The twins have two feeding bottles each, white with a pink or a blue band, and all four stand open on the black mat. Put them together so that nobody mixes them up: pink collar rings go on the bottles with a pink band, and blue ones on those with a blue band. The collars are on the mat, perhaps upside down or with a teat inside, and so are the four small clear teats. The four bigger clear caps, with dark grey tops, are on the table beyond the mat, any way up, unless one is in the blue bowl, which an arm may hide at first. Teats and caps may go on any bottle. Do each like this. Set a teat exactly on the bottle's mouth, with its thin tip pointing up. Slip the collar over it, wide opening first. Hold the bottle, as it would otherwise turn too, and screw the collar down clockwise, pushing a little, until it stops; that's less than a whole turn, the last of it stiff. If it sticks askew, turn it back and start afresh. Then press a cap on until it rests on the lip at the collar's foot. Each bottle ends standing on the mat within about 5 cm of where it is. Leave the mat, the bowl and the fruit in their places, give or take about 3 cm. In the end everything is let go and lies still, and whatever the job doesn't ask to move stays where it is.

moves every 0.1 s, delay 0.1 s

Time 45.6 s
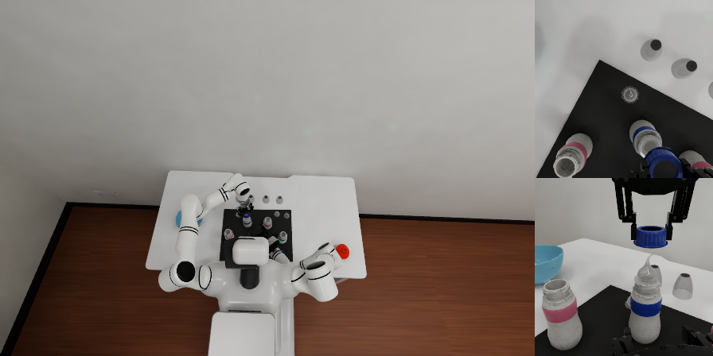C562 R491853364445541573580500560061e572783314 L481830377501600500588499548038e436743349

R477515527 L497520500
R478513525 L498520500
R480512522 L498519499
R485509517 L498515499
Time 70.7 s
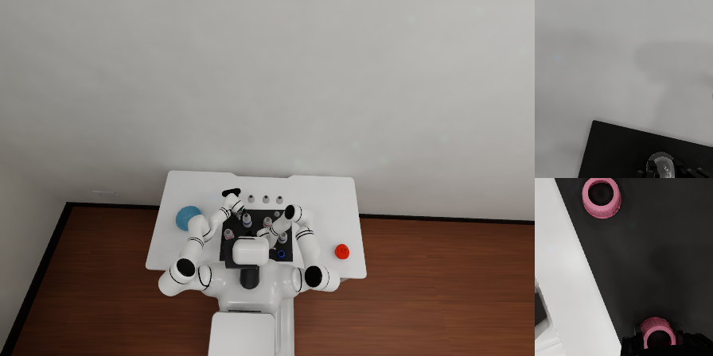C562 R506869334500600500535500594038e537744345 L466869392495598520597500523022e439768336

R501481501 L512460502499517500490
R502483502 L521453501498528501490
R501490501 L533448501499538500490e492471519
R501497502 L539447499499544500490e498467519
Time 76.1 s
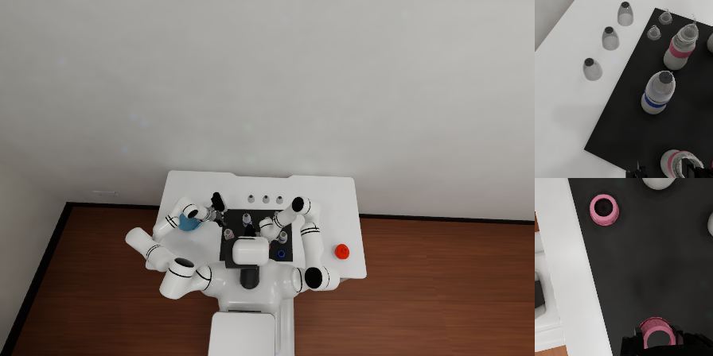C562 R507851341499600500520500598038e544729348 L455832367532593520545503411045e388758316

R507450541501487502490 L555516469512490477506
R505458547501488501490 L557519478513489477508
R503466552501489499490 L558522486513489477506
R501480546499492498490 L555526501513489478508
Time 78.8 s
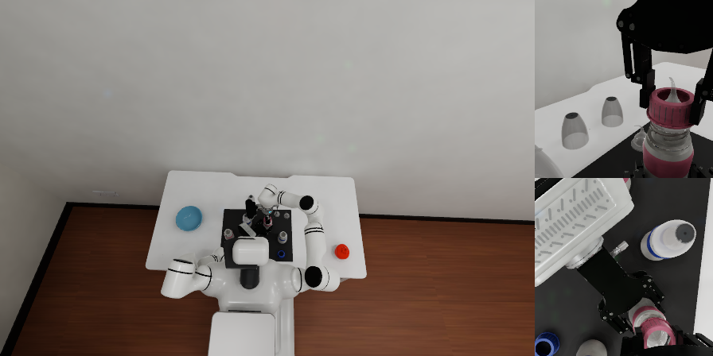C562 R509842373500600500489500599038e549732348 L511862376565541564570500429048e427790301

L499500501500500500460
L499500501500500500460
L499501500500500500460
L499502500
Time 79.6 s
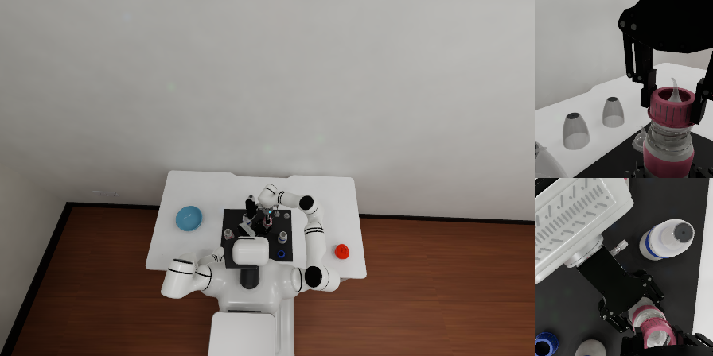C562 R509842374500600500489500599038e549732348 L511862376565540565570500429047e427789301

L500502499
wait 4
R500502500500502500490
R500505500500503500490
R500506500500510500490
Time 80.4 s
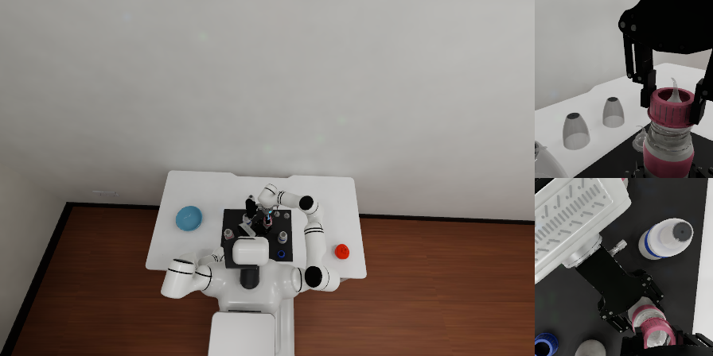C562 R509842374500600500490500600038e548733348 L511862376565540565571500429047e427789301

R500506500500516500490
R500505500500532500490
R500505500500547500490
R500504501500551500490
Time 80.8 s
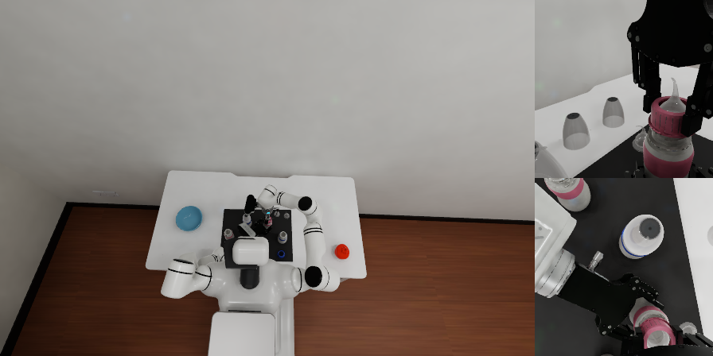C562 R509844374500600500529500596038e548734348 L511862376565540565571500429047e427789301

R501503500500551500490
R501503499500552500490
R500504498500551500490
R500504497500551500490
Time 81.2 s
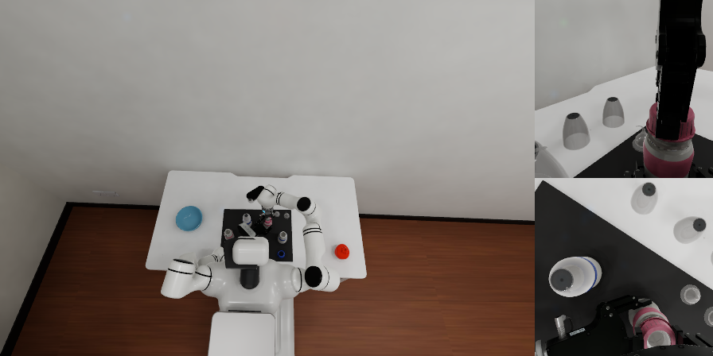C562 R510845375500600501589499546038e547735348 L511862376565540565570500429047e427789301

R500504497499551500490
R499503497499551501490
R499503496499551501490
R498503496499552501490
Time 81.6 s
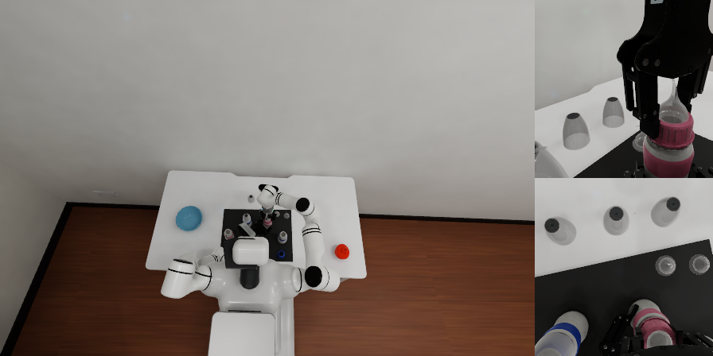C562 R510847375501600501595499470038e546736348 L511862376565540565571500429047e427789301

R497503496499552501490
R497503496500551501490
R496501496500551501490
R496499496500551501490
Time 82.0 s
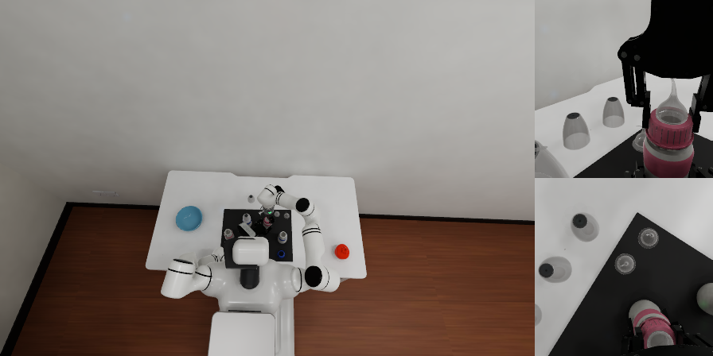C562 R511847375502600500545500411038e546737348 L511862376565540565571500429047e427789301

R495498497500552502490
R495499497500551502490
R495501498500551502490
R495503499500552502490
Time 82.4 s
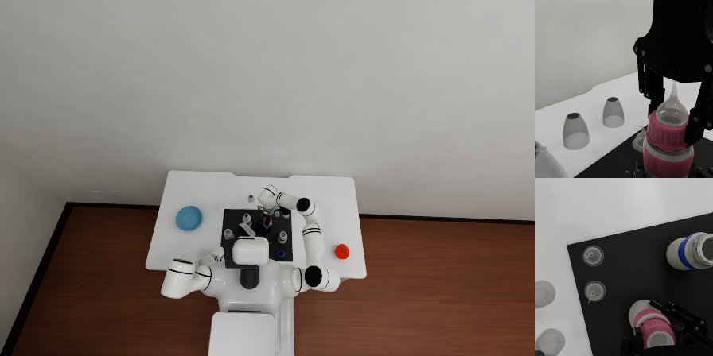C562 R511847374502600500469501405039e547737348 L511862376565540565570500429047e427789301

R500500500500500500490
R500500500500500500490
R500500499500515500490
R499500499500506500490
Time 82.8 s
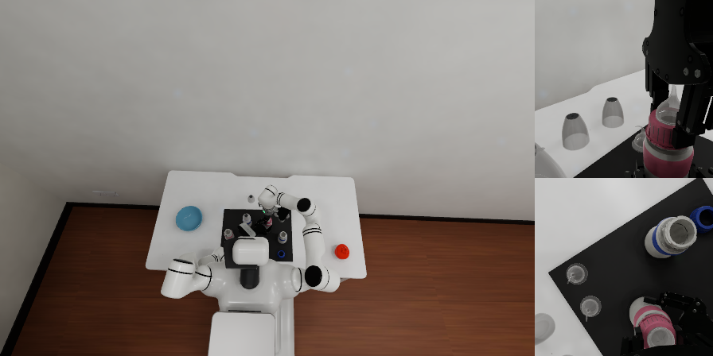C562 R511848374501600500445501416038e547738348 L511862376565540565570500429047e427789301

hold
hold
R499500499500523501490
R499501499500546501490
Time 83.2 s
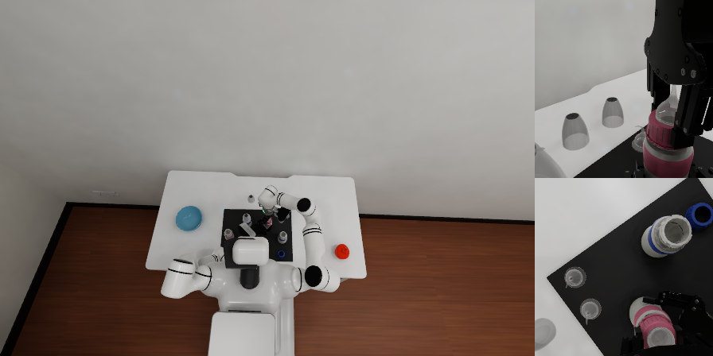C562 R511848374501600501437501422038e547738348 L511862376565540565570500429047e427789301

R500500500500500500490
R500500500500500500490
R500500500500516500490
R500500499500506500490
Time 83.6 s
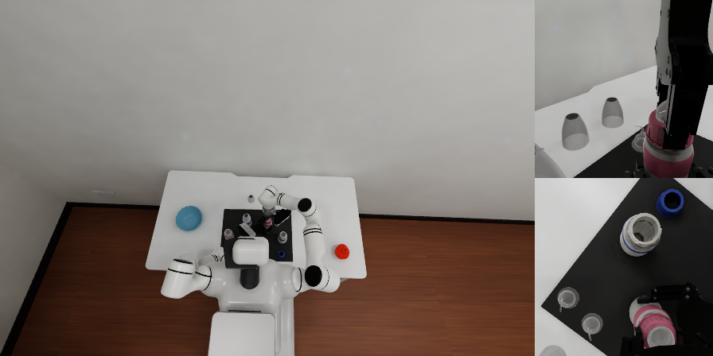C562 R510848374501600501420501440038e548738348 L511862376565540565570500429047e427789301

hold
hold
R500500499500500500514
R500500499500500500514
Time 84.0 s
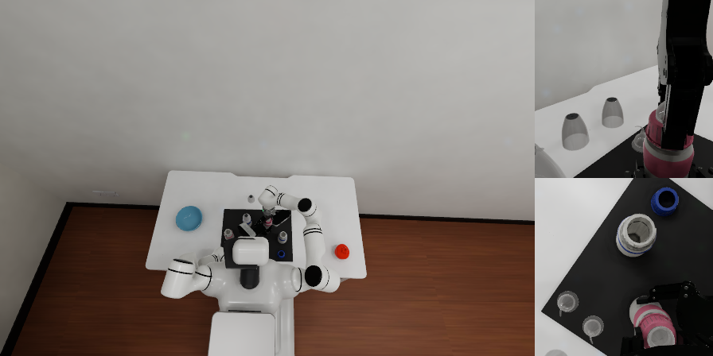C562 R511848374501600501419502442038e548738348 L511862376565540565570500429047e427789301

R500500499499500500513
hold
hold
hold
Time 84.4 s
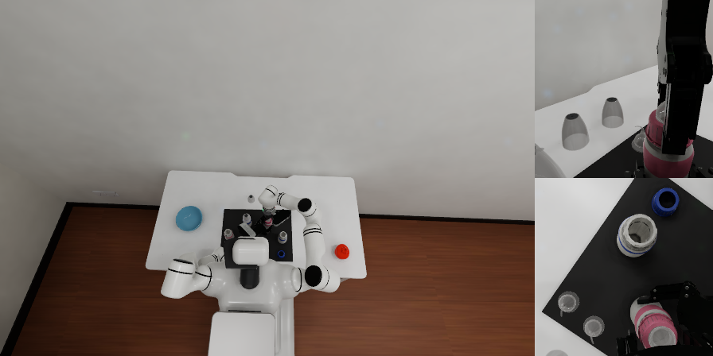C562 R511848374502600501419502442051e548738348 L511862376565540565570500429047e427789301

hold
R500491500500486500500
R500482500500473500500
R502470503501462500500
R504464504502453500500
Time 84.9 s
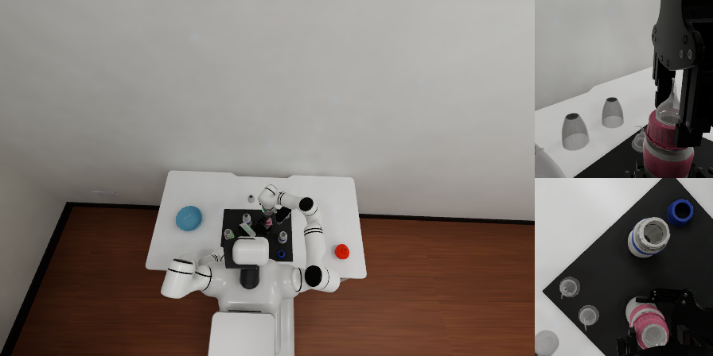C562 R510843373501600500439500421051e550735348 L511862376565540565570500429047e427789301

R511460505509454499500
R517458505514458500500
R519459507516458499500
R520462511518459498500
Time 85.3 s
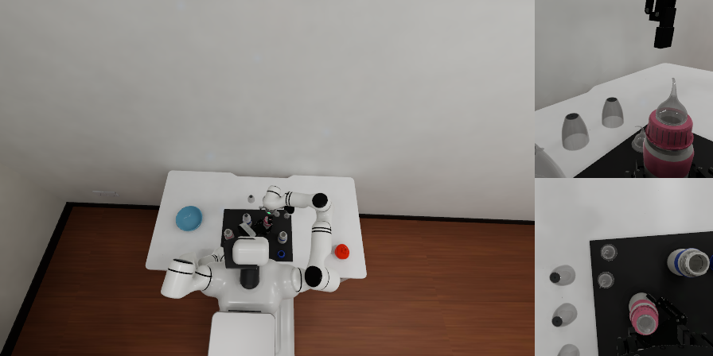C562 R514828373498599512502512401051e560724347 L511862376565540565570500429047e427789301

R515476513518458496500
R512489517518458494500
R506512522516457492500
R501528526515457491500
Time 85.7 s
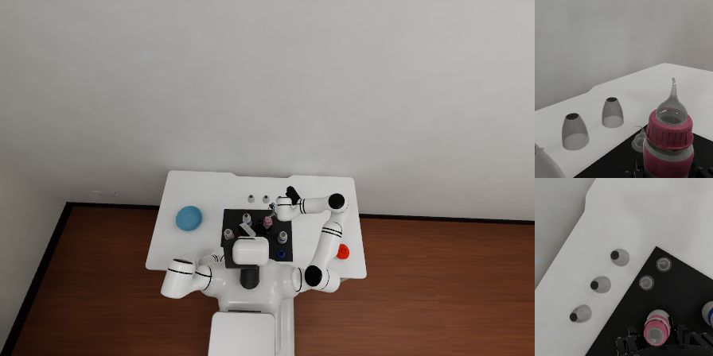C562 R519821378491594533561532427051e571718344 L511862376565540565570500429047e427789301

R496544528515457489505
R492552529516457488505
R491556528516458487500
R490556527517458487500
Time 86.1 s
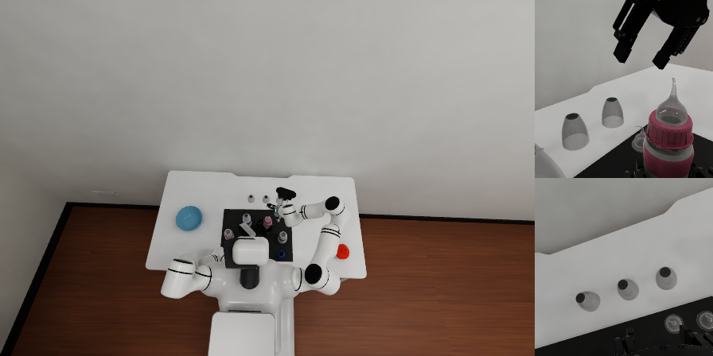C562 R518838391482587546595527486055e572730345 L511862376565540565570500429047e427789301

R491550524516463487500
R492545519515469487500
R493532513511477491500
R495524506507484494500
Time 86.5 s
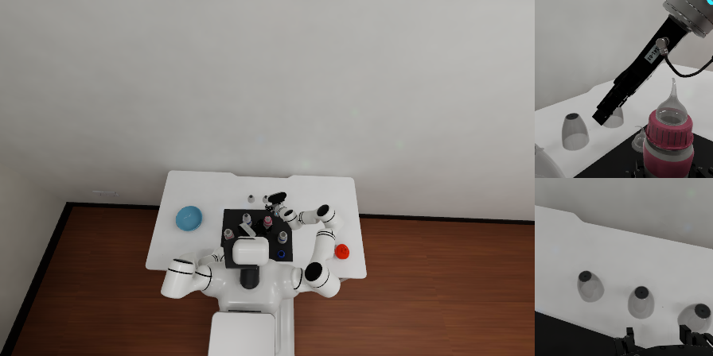C562 R515857401473580554592506538056e568748343 L511862376565540565570500429047e427789301

R498512504504493497500
R499505500
hold
R502499502
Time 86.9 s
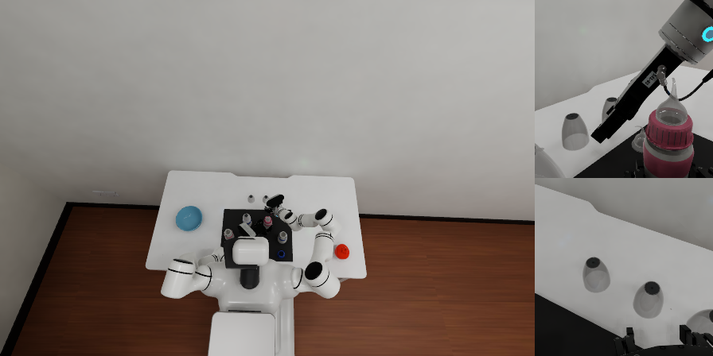C562 R514861402471579554588501547056e567754342 L511862376565540565570500429047e427789301

R501499502
R501499502
R501499502
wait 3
R496502509
R492504518500499499500
R485508521
R480510520
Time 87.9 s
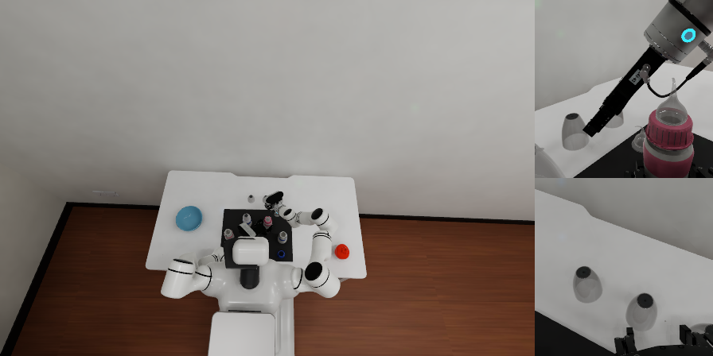C562 R514862409472578555589499547056e562754342 L511862376565540565570500429047e427789301

R482514515
R484518510
R488517503
R488512500
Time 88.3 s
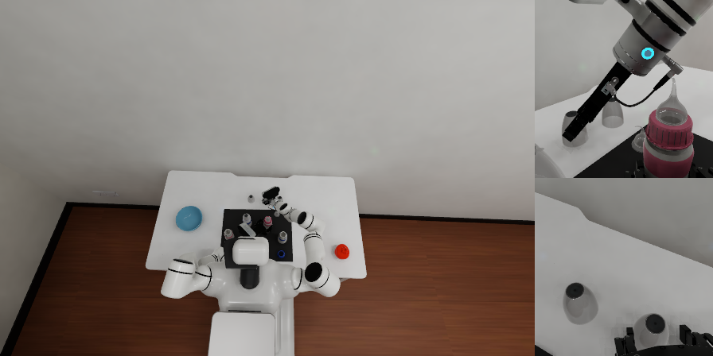C562 R510867417472578555588498547056e550759342 L511862376565540565570500429047e427789301

R492507497499499501460
R494503497499499500460
R497502496499500500460
R498502496499499500460
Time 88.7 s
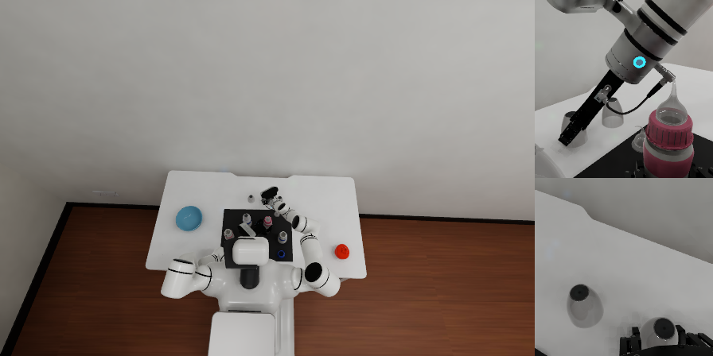C562 R508869417471579555588499547043e545762340 L511862376565540565570500429047e427789301

R498502496499499500460
R500502497499500500460
R499490496499499500490
R499478495
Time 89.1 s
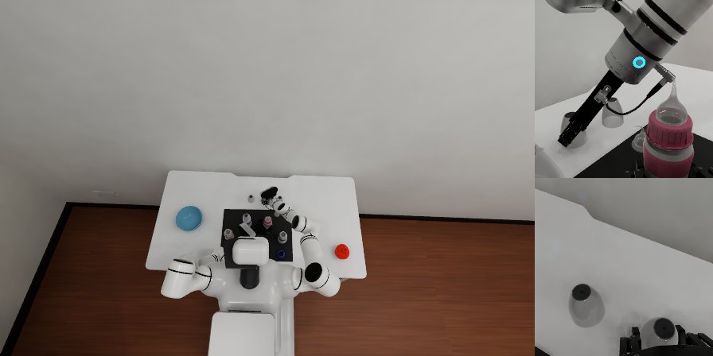C562 R508869416471579554588499548043e546760341 L511862376565540565570500429047e427789301

R501462492498491499490
R506452489497484497490
R505447480495477497490
R504446474495473498490
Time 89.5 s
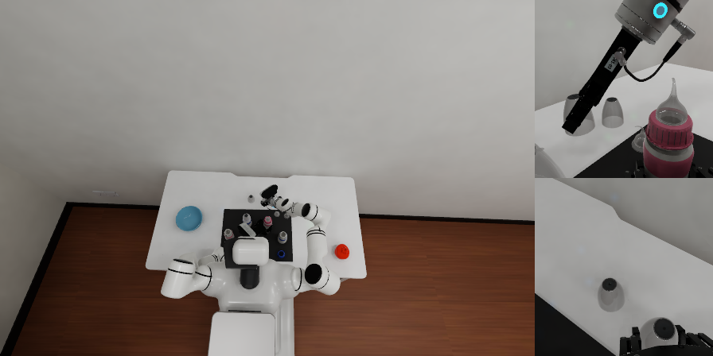C562 R507855408464583543578502563043e555743347 L511862376565540565570500429047e427789301

R503446469495471500490
R503446468496471502490
R505458462499469504490
R506469457503468505490
